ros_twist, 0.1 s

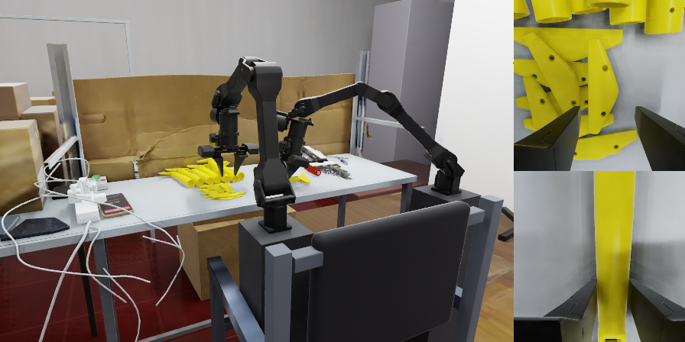R 289 118 22, 4 24 -97, 99 -17 0, 19. L 308 318 58, 0 3 -100, -4 -100 -3, 40. Camera -707 684 380, 87 -40 -28, -42 -91 0

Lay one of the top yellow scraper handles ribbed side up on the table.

right_twist: {linear: {x: 0.000, y: 0.000, z: 0.000}, angular: {x: 0.00, y: 0.00, z: 0.00}}
right_gripper: {position: 0.007}
left_twist: {linear: {x: 0.000, y: 0.000, z: 0.000}, angular: {x: 0.00, y: 0.00, z: 0.00}}
left_gripper: {position: 0.039}
